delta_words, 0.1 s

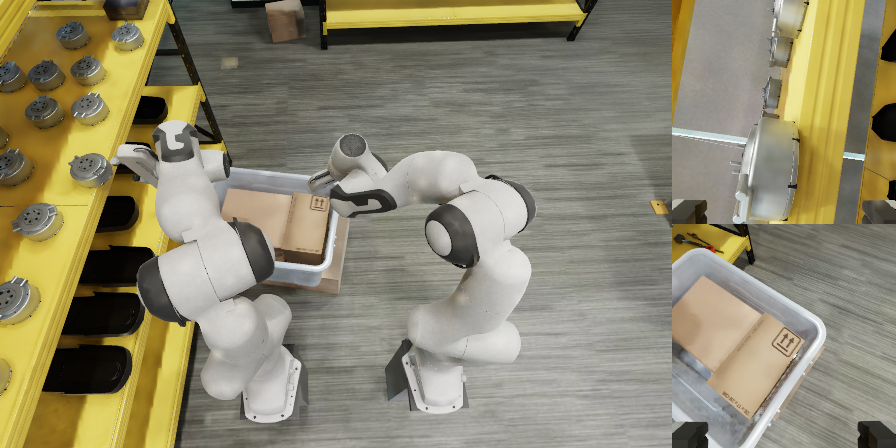R -6 1020 734, -16 94 30, 88 0 47, 76. L -574 834 632, -99 11 3, 12 98 15, 78. Camera 1261, -1 87 49, 100 1 0

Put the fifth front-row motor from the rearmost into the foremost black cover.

R right 0 open 2 L left 9 up 9 near 6 tipnear 7 cw 5 tipleft 6
